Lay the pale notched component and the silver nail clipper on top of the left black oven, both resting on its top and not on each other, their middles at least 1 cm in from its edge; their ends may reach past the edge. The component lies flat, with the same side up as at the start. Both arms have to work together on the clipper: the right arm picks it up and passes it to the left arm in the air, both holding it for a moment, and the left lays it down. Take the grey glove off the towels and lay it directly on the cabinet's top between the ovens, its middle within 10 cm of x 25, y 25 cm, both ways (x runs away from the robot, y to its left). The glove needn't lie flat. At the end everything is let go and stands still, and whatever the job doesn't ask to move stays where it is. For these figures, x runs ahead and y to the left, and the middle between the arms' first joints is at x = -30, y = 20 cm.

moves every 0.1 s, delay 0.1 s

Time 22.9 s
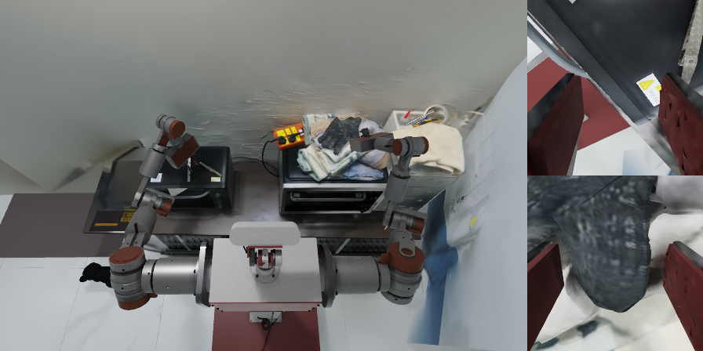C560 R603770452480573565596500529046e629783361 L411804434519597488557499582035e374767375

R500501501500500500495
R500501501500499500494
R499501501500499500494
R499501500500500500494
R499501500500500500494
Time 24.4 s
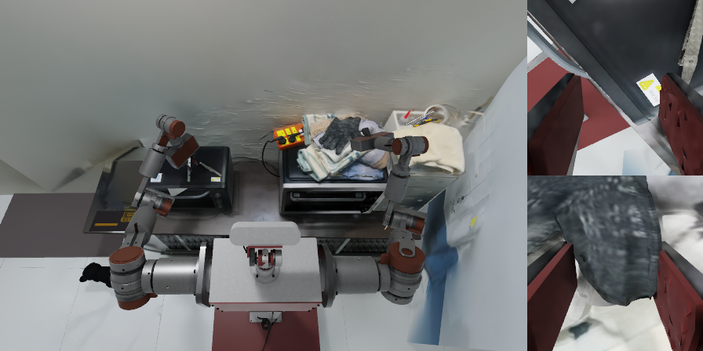C560 R604770453481574565596500528033e629783362 L411804434519597488557499582035e374767375

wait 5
R498501500
hold
hold
hold
hold
R498495499501500500504
R498490498
R497478495502499501500
R496466493503499501504
R492454489504500501500
R487447485504500502500
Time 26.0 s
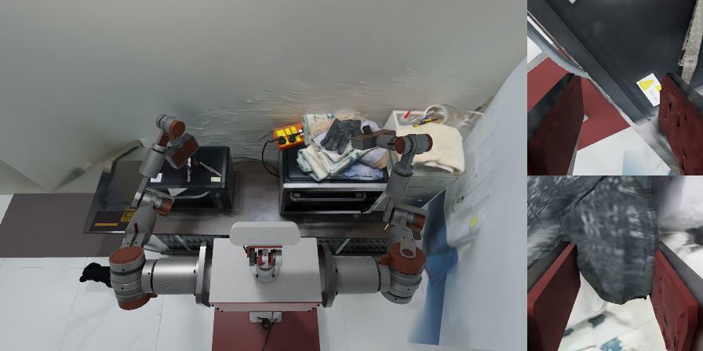C560 R602760450480572566596500529030e628778366 L411804434519597488557499582035e374767375

R484448483504500502500
R483452482505500501500
R486466487504500500504e484481517
R491479492e485487512
R496491497
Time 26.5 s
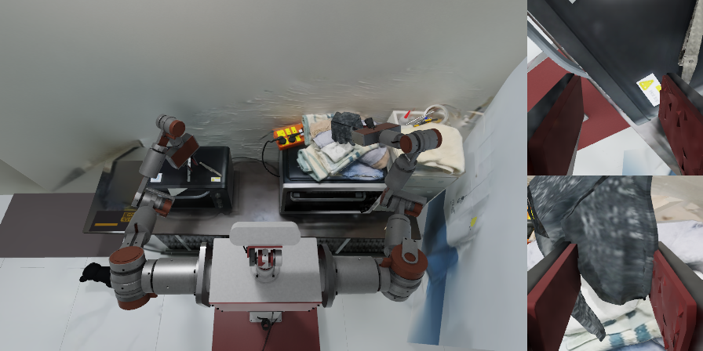C560 R594738442479567571596500529029e623767376 L411804434519597488557499582035e374767375

R499497500
hold
hold
hold
R492501498
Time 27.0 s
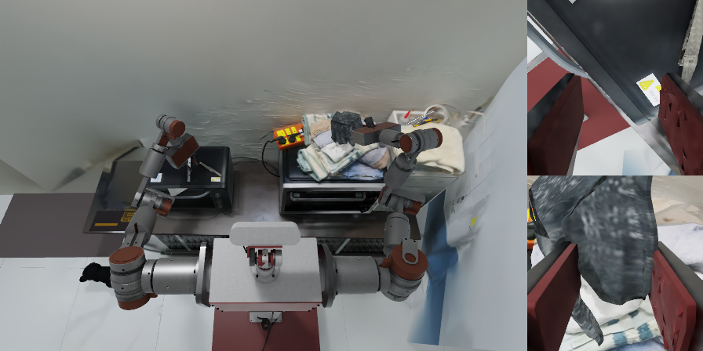C560 R594736441479567571596500529029e621765377 L411804434519597488557499582035e374767375

R485502496
R469504491
R455506487
R442508484
R435509483
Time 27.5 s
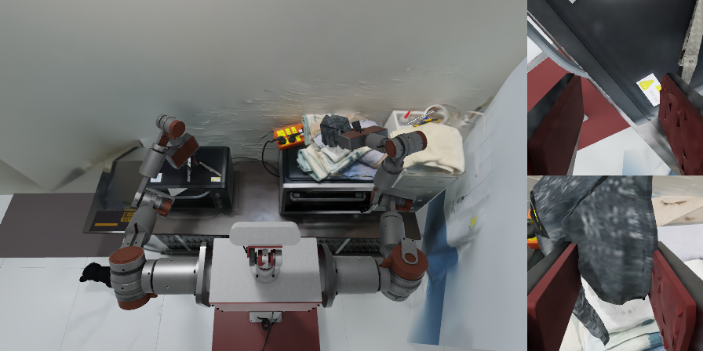C560 R579738437479567571596500529029e611767378 L411804434519597488557499582035e374767375

R432510482e446507500
R432511481e444508497
R433517482500501500500
R436522484
R439529486498501500500
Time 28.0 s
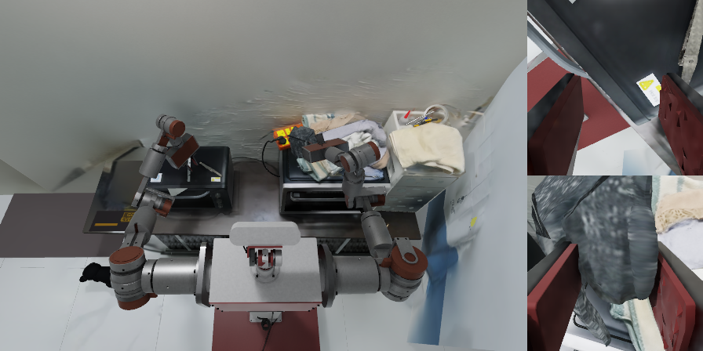C560 R544746427480567572596500528029e586771376 L411804434519597488557499582035e374767375

R440534487
R441537487498501499500e461522473
R442539487497502499500e463520472
R442540487497502500500
R443540487498502499500
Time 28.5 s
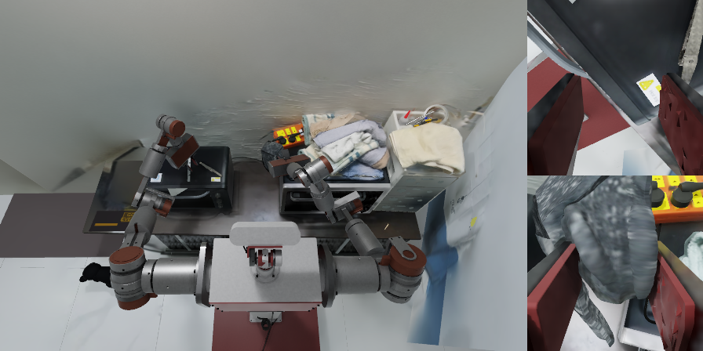C560 R513764421482569570597500524029e568781365 L411804434519597488557499582035e374767375

R452546488498502499500
R460550488497501499500
R473559490497501500500e505520482
R482564490497502500500e514522484
R490569492496502499500
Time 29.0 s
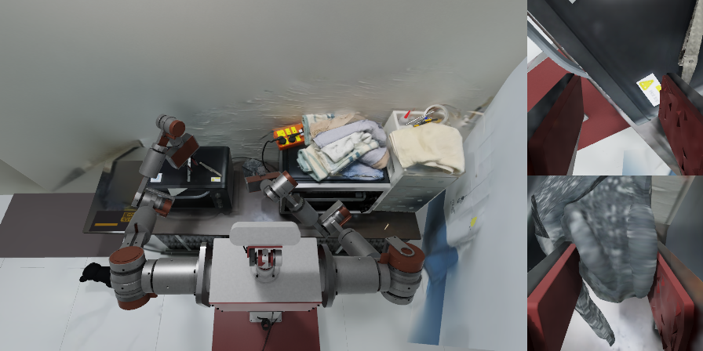C560 R492791415485573567598501520028e561791352 L411804434519597488557499582035e374767375

R491570491497502500500
R492571491497502500500
R492570491496502500500e512516482
R492570491496502500500e510512485
R492569492497501499500
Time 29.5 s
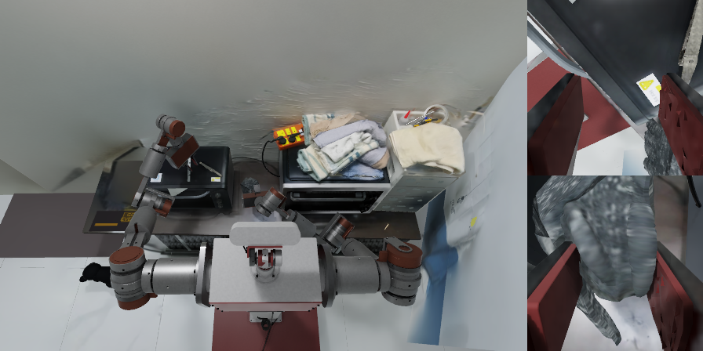C560 R487827411487577563599503516028e567802340 L411804434519597488557499582035e374767375

R493565494497501499500
R494559497498501500504
R497550502
R500544506499501500500
R502536511
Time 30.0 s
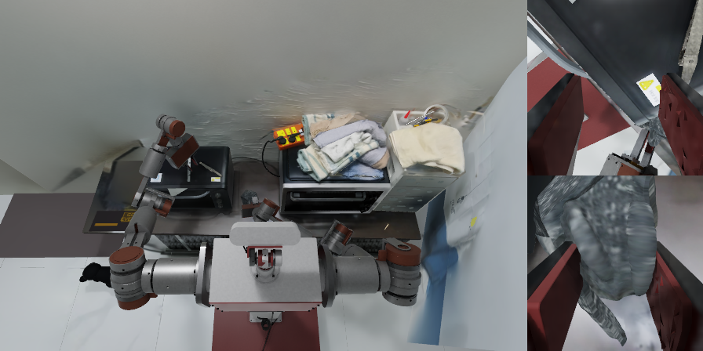C560 R484858410489579560599503514028e568806334 L411804434519597488557499582035e374767375

R502530514
R504526518
R506522520e496498501
R507521520e495497501
R506521519
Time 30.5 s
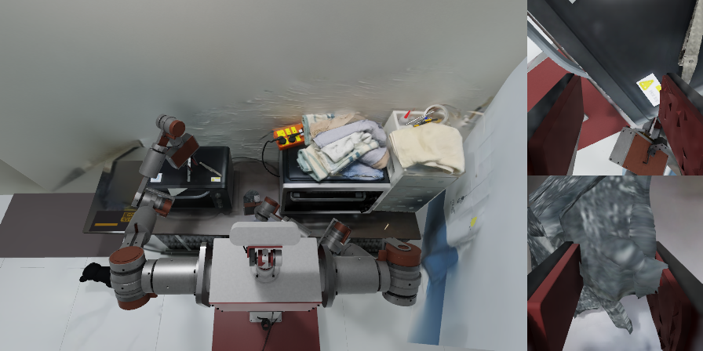C560 R487873419489579560599503513027e566804335 L411804434519597488557499582035e374767375

R506521517
R505520517
R503520514
R502519511
R501516508
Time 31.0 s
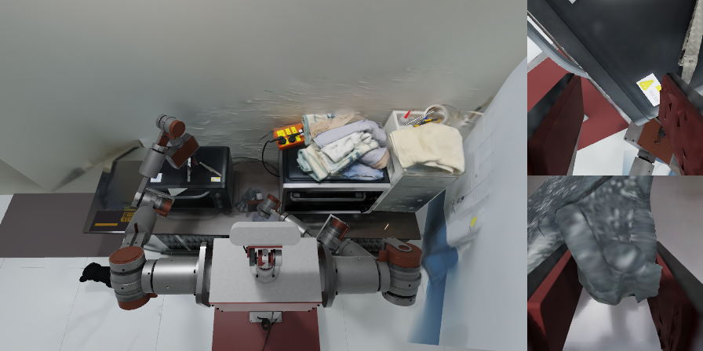C560 R489885427490580560599503513027e563802338 L411804434519597488557499582035e374767375

R501513506
R500509503
R500506502
R500502501
hold
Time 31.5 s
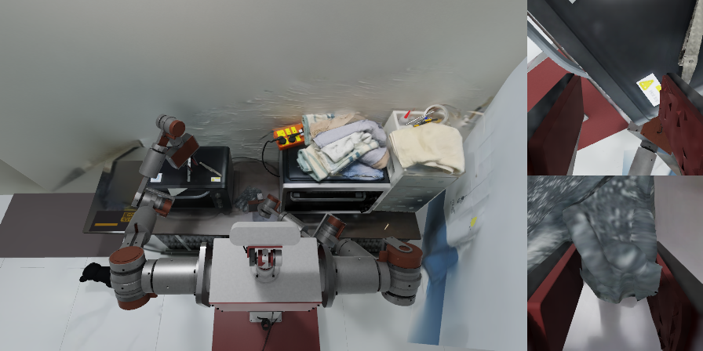C560 R490890430490580560599503513027e560799340 L411804434519597488557499582035e374767375

hold
hold
R500501500500500500528
R500500500500500500528
R500500500500500500513
